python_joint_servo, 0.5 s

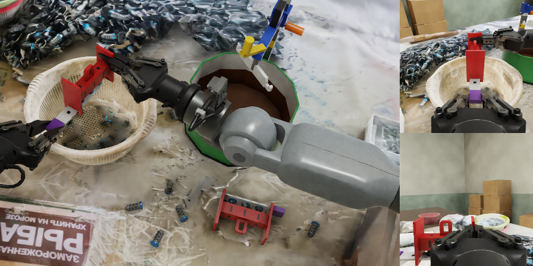R joints -5 67 -50 82 60 8 5, 620 224 195, 57 82 1, 82 -57 0, 5. L joints 61 7 -5 -111 -77 4 11, 495 304 145, 71 -49 -50, -56 -83 0, 22. Camera 9 197 851, 55 -17 -82, -9 -99 14
right.servo_j([-0.094, 1.174, -0.874, 1.435, 1.039, 0.146, 0.088])
right.gripper.move(0.005)
left.servo_j([1.069, 0.125, -0.079, -1.944, -1.352, 0.063, 0.191])
left.gripper.move(0.022)

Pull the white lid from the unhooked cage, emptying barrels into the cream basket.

right.servo_j([-0.087, 1.169, -0.867, 1.407, 1.051, 0.149, 0.060])
right.gripper.move(0.000)
left.servo_j([1.056, 0.259, 0.050, -1.969, -1.416, -0.088, 0.206])
left.gripper.move(0.000)
